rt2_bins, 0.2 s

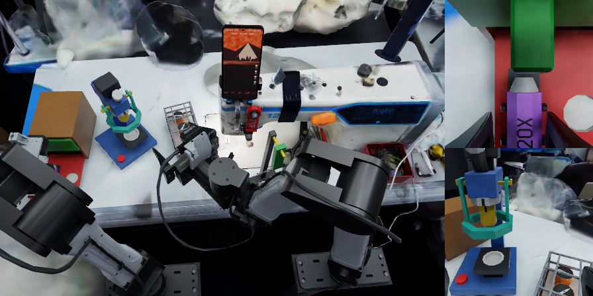R 282 142 156, 79 61 -4, 61 -79 0, 97. L 268 472 42, 45 -2 -89, -6 -100 0, 40. Camera -105 65 826, 47 -4 -88, -8 -100 0

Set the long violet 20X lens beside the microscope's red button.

0 128 128 128 128 128 128 0 128 127 127 128 128 128 166
